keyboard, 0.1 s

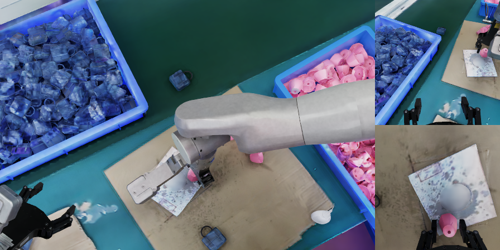R 20 988 229, -2 100 0, -53 -1 85, 38. L -251 867 145, 45 58 68, 84 0 -55, 70. Camera 1011, 0 95 32, 100 0 0

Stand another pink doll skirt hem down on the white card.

R> r6 x1
